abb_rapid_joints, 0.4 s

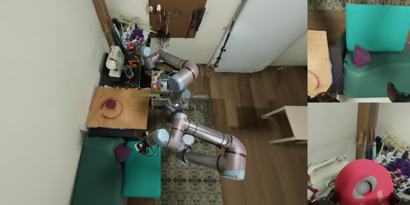R joints 41 -89 112 -169 -92 -181, 516 -612 367, 51 -64 -58, -76 -65 4, 85. L joints 73 -125 112 -101 -80 -15, 374 281 404, 44 4 -90, -3 100 3, 87. Camera 284 394 1450, 1 -38 -93, -100 -2 0
T_ROB_R: MoveAbsJ [41.2,-88.8,112.4,-168.8,-92.3,-181.0], vmax, fine, tool0;
T_ROB_R: g_MoveTo 85.3;
T_ROB_L: MoveAbsJ [73.1,-125.2,112.5,-101.2,-80.4,-15.5], vmax, fine, tool0;
T_ROB_L: g_MoveTo 87.2;

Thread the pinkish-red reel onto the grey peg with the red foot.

T_ROB_R: MoveAbsJ [29.7,-71.4,97.9,-183.1,-93.5,-180.6], vmax, fine, tool0;
T_ROB_R: g_MoveTo 45.6;
T_ROB_L: g_MoveTo 87.6;
